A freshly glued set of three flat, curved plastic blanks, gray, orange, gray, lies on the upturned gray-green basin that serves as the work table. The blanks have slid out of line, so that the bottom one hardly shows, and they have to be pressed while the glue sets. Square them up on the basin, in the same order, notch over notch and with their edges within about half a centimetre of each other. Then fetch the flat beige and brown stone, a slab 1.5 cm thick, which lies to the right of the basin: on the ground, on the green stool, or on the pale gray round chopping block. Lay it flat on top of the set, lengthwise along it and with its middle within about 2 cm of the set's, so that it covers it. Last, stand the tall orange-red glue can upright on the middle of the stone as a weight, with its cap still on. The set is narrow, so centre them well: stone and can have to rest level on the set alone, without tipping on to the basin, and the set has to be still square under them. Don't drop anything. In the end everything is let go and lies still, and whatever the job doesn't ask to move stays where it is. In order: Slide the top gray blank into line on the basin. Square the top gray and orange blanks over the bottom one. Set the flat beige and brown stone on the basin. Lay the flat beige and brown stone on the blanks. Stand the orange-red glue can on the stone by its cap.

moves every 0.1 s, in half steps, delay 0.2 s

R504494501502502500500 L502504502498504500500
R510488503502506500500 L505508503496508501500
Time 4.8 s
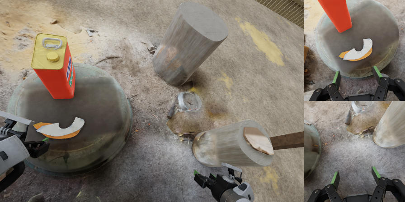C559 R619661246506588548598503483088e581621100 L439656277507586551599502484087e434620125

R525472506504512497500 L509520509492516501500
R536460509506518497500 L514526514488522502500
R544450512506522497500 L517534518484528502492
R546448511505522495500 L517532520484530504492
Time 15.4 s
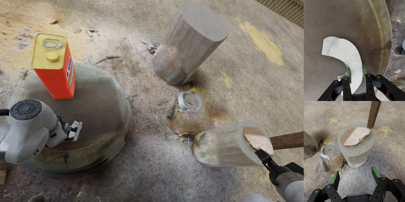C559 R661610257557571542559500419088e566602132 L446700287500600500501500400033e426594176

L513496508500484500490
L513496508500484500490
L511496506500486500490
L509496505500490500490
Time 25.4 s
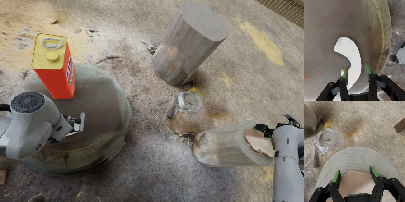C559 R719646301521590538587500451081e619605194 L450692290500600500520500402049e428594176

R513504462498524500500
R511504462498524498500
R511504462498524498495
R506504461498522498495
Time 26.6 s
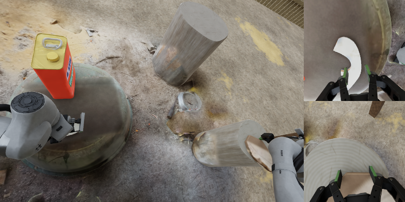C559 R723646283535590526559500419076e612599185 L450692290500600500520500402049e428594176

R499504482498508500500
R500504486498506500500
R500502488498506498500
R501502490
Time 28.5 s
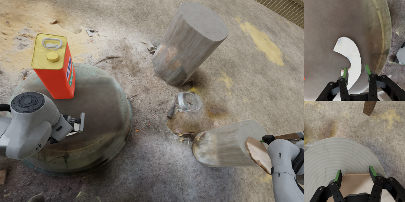C559 R724646279538590522552499415076e610598183 L450692290500600500520500402049e428594176

R493500477500510502500
R490498475500510500500
R491498481502508500500
R492496489
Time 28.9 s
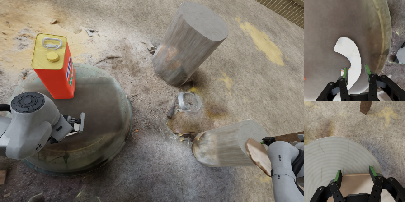C559 R723646275539590519547499412076e610598181 L450692290500600500520500402049e428594176

R495494497
R498478502
R499462504
R501442504504500501500
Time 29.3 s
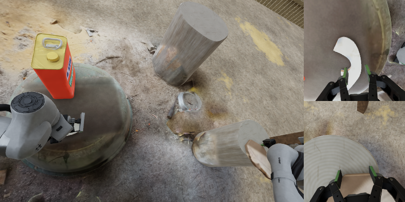C559 R723646273539590519545499411076e609597179 L450692290500600500520500402049e428594176

R501438504507498505500
R503454495514496512495
R502470488520494515495
R502486473525490519489
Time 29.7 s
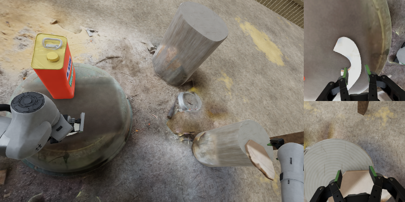C559 R723637272537591521545503411076e609597179 L450692290500600500520500402049e428594176

R495490468529490522493
R495492462530490524486
R497492464530488524492
R497492466530488524486
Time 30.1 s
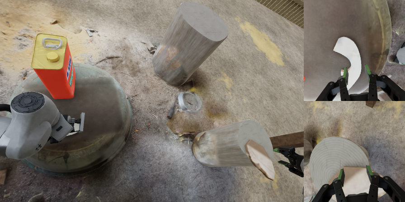C559 R723635265521590538547525415063e610596175 L450692290500600500520500402049e428594176

R499490466531490522493
R501492465531490522490
R499492466529490522500
R501490464529490522500
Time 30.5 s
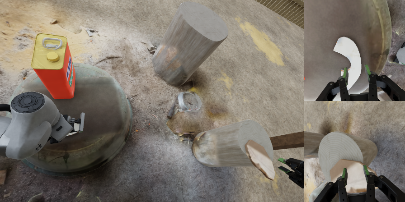C559 R723635256503582557546549426048e612596172 L450692290500600500520500402049e428594176

R501488465529490522500
R501488465529490522500
R505490463529490522500
R505488463529490522500
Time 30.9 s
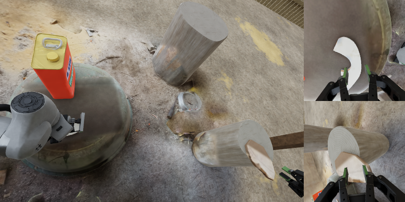C559 R722634247485568572540570441044e616598171 L450692290500600500520500402049e428594176

R505488463529490522500
R504490471529492522500
R503492477529492522500
R502504488529492522500
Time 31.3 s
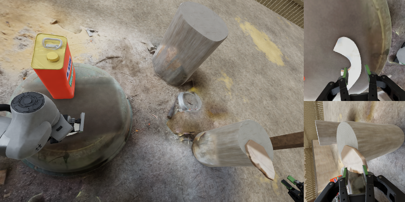C559 R722634238469548582529587460044e625601172 L450692290500600500520500402049e428594176

R503512493529490522500
R504520501527492518500
R505520505522494515500
R503514506518496512500
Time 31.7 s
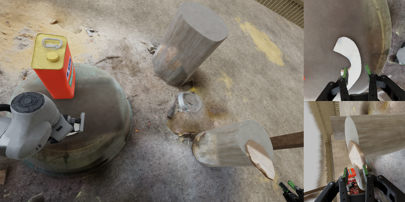C559 R722637235457525587515597479044e634606173 L450692290500600500520500402049e428594176

R503504504511496506500
R504502501511498504500
R502500502511498504500
R502508502511498506500
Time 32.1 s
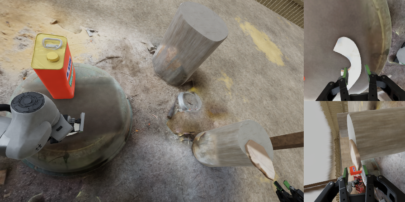C559 R722642235453513587507599490044e640611174 L450692290500600500520500402049e428594176

R505510503511498506500
R505500503509498505500
R503498504507500503500
R502500502507500503500
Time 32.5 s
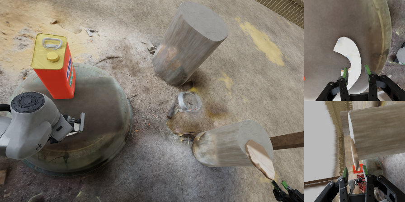C559 R722644235451505587502600496044e643613174 L450692290500600500520500402049e428594176

R503498504507500503500
R504496501
R504492501
R504490501
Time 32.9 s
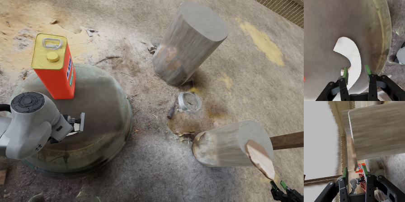C559 R722645235450501587499600499044e644614174 L450692290500600500520500402049e428594176

R503492504
R503494504
R502496502
R502498500
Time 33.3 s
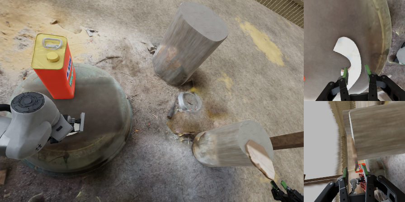C559 R722645236450500586499600499044e645614174 L450692290500600500520500402049e428594176

R502496500
hold
hold
hold
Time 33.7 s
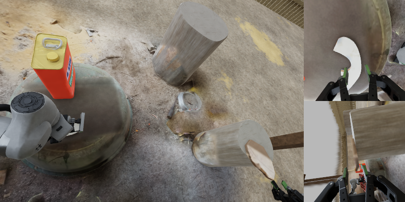C559 R722644236450500587500600500044e645614174 L450692290500600500520500402049e428594176

hold
R497502505
R495504509
R487508520502500502500
R480508529
R475506538504500501500
R475502540
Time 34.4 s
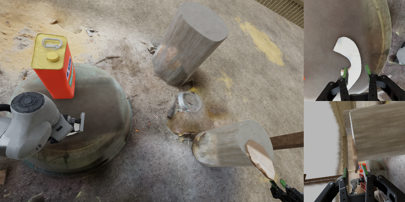C559 R721645238450499586499600500044e644614174 L450692290500600500520500402049e428594176

R477500538
R479500533
R483500523
R488502514
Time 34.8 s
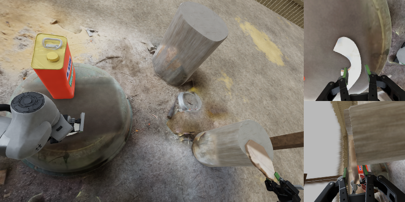C559 R716646246450497586498600502044e640611176 L450692290500600500520500402049e428594176

R495502505500500498460
R496500501500500498460
R498502500500500500460
R498502498498500500469
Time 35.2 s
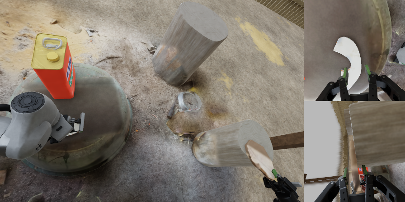C559 R714646249450497586498600502037e639610177 L450692290500600500520500402049e428594176

R498502500500500500478
R500500500500500498485
R500500500500500498485
R500500500500500500485
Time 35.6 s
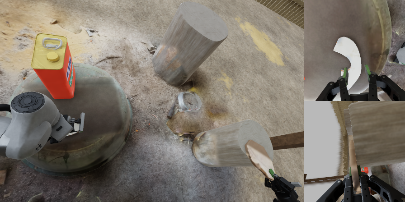C559 R714646249450497587498600502016e638610177 L450692290500600500520500402049e428594176

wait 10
R500498500
hold
R500488500
R500478500
R500466500
R498460500
R500468500
R500478500
R502486500
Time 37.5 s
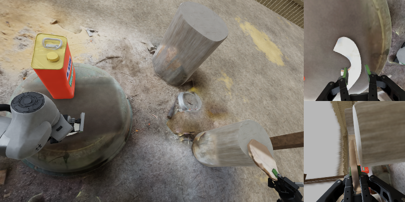C559 R714640249450498586499600502016e637609176 L450692290500600500520500402049e428594176

R500490500
R500490500
R500490500
R500490500
R500492500
R500494500
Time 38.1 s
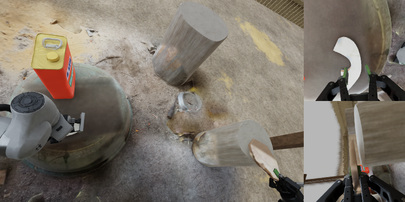C559 R714640249450498586498600502016e637609176 L450692290500600500520500402049e428594176

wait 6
R494500499
R486500498
R467500495
R453502495
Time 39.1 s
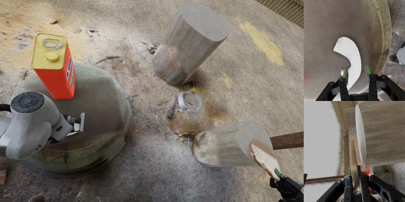C559 R714639249450497586498600502016e636608175 L450692290500600500520500402049e428594176

R439504497
R433504500498498498490
R431504500498494498490
R434504502500494498490
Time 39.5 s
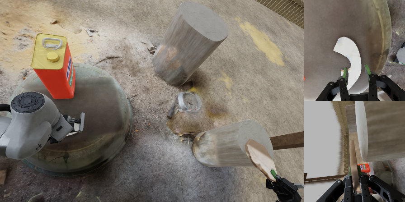C559 R704638248449497586498600502016e629603173 L450692290500600500520500402049e428594176

R434506504500494500490
R432506504500494500490
R432502506500492498490
R434502508500492498490
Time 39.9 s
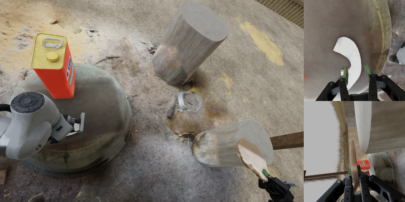C559 R690638249445497583498600502016e620599169 L450692290500600500520500402049e428594176

R432504508500492498490
R433504510500494500490
R433504510498494500490
R433504512498492498490
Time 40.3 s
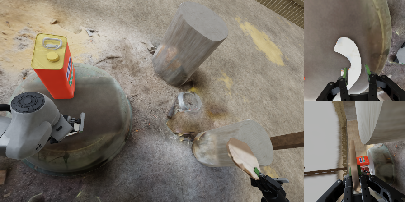C559 R676638250440497580498600502016e612596166 L450692290500600500520500402049e428594176

R435508513500492498490
R435510513500492500490
R435520513500494500490
R435522513500494498490
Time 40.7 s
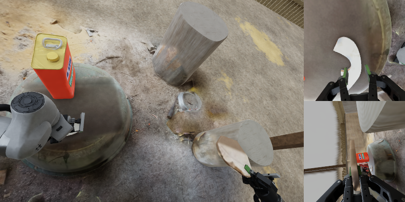C559 R662639253435498576498600501016e605594162 L450692290500600500520500402049e428594176

R438526515500494498490
R438528515500492500490
R440528517500492500490
R440526517502492498490
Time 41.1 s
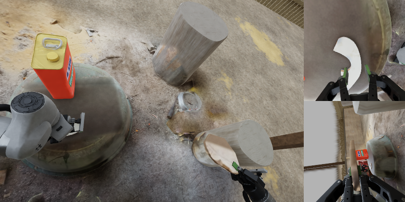C559 R649643256431498573498600501016e600593159 L450692290500600500520500402049e428594176

R440524515502494498490
R438524517500494500490
R438526519500494500490
R438524521500492500490
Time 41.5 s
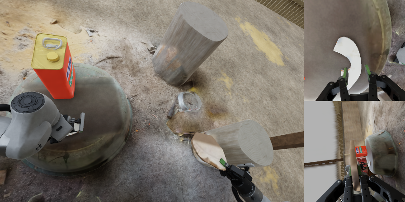C559 R636649260427498569498600500016e597593158 L450692290500600500520500402049e428594176

R440524521502492500490
R440524519502494500490
R440526519500494500490
R440524521500492498490
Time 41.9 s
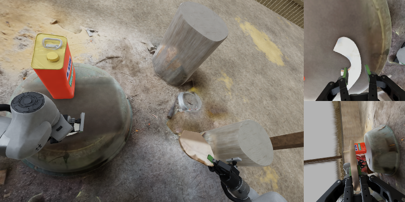C559 R623654264423498564498600500016e595593158 L450692290500600500520500402049e428594176

R441522523502492500490
R443524522502494500490
R441528523502494500490
R441526523500492500490
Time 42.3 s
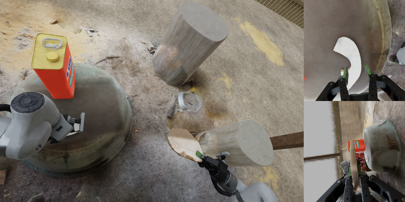C559 R611659269420499560498600500016e594593159 L450692290500600500520500402049e428594176

R441524525500492500490
R443526524502492500490
R443526524502494500490
R443524524502492500490
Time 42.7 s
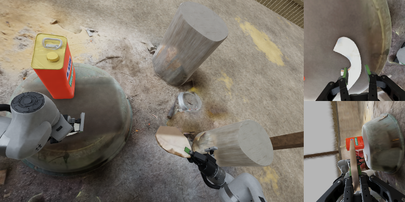C559 R598664273417499555499600499016e595593162 L450692290500600500520500402049e428594176

R443526524500492500490
R441524525500492500490 L500498500
R443526526502494500490 L505490505500502500500
R443524524502492500490 L509482509500504498500
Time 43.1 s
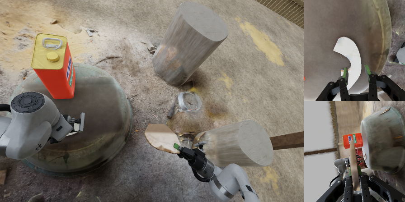C559 R586670278414499551498600499016e596593166 L450692290500600500520500402049e428594176

R443524524502492500490 L521470517499510496500
R443524528502492500490 L526468527499514494500
R442526529500492500490 L535472535499516492510
R441526527500492500490 L538480539499518492510
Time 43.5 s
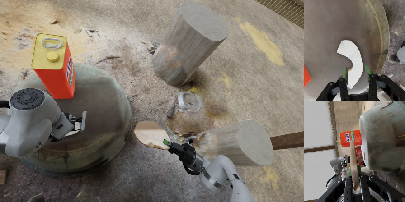C559 R573675283411499546499600499016e597594173 L453687292502600501515500401049e428594177

R443526526502492500490 L540488539501520492515
R443524526502492500490 L540494539499520492507
R443524526502492500490 L538498539499520490512
R443526528502492500490 L539500543499520490506
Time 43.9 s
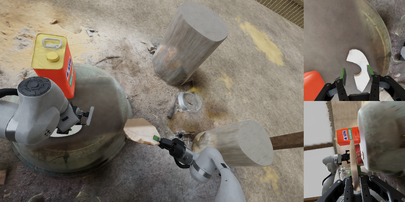C559 R561680289409499541498600499016e597596181 L461684300508600500501500400064e430593184

R441526527502492500490 L540500541499520490510
R443526528500494500490 L540500539499520492505
R443526528500496498490 L540500539497520492505
R443524526502496498490 L540498541497518490500
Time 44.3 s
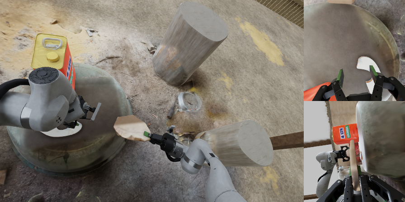C559 R549685294407499536498600499016e598598189 L469684308515599499486501401076e435593193

R441526527 L538498539497518490500
R441526527 L536498537497518492500
R466518517 L521498519497510496500
R472512514 L512498512498506498500
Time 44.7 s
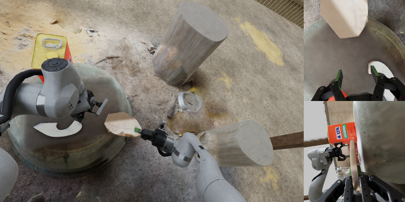C559 R537690300406500534499600498016e597601196 L477684316520598495473500404078e441594203

R474512514 L509500507500506498500
R462518516 L512500510497506496500
R473514510 L509502509
R485504510 L503500506
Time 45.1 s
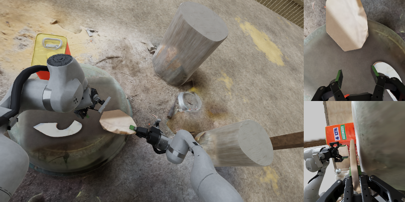C559 R530693303406500534499600498016e596603201 L480683318522597493468500405078e444595206

R485502508
R479506507
R480508505 L502500500
R487506506
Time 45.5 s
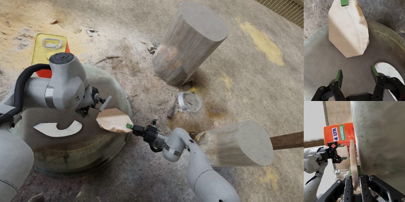C559 R526694305406499534499600498016e595605203 L481684319523597492467500406078e446595208

R490504503
R486506504
R486504504
R488504504
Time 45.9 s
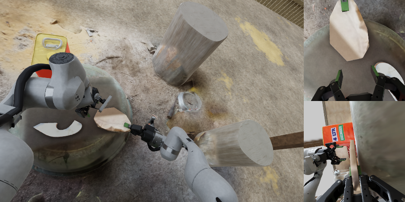C559 R524695306406500534499600498016e594606205 L481684319523597492467500406078e446595208

R494502501
hold
hold
hold
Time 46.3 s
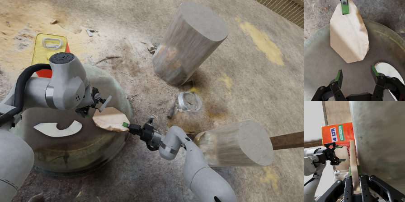C559 R522696307406500534499600498016e594606205 L481684319523597492467499406078e446595208

R500504500
R500504498
R500508498
R498508498
R500510500
R500508500
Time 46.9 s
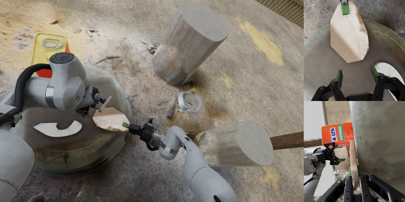C559 R522696307406500534499600499016e594606206 L481684319523597492467499406078e446595208

R500506500
R500506500
R500506500500500500514
R500506500500500500511
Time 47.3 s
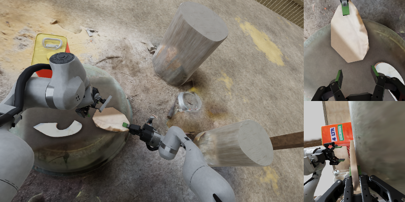C559 R522697307406499534499600499016e594607207 L481684319523597492467499406078e446595208

R500506500500500500511
R500506500
R500504498
hold
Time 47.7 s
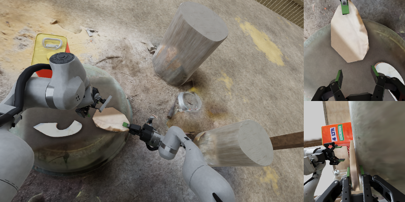C559 R522697307406499534498600499027e594607207 L481684319523597492467499406078e446595208

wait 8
R502500500
R512500496
R521500493
R538498484
R548498481
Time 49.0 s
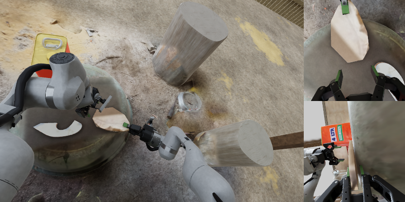C559 R523698307406499534499600499027e595607207 L481684319523597492467499406078e446595208

R551498478
R549498479
R536496485501496496500
R527494488503494493500
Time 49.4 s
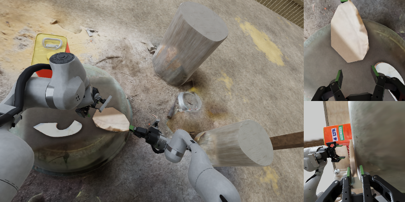C559 R533698303406499534499600499027e597606204 L481684319523597492467499406078e446595208

R511488494508490487500
R503488495512486482500
R500482500513482476500
R500482498514480474500
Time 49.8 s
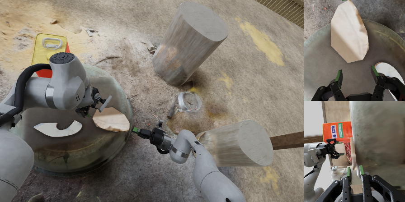C559 R537697301405504530505600504027e598604202 L481684319523597492467499406078e446595208

R500482500516480471500
R502482498516480471500
R500482500516480471500
R502482500514480474500
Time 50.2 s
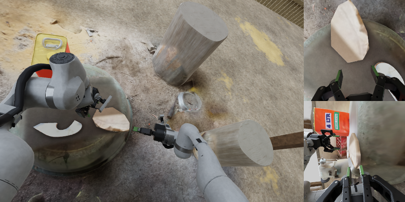C559 R537693301404520517523596518027e596602198 L481684319523597492467499406078e446595208

R502484500514480474500
R504484497516480471500
R502484500516480471500
R502484500516480471500
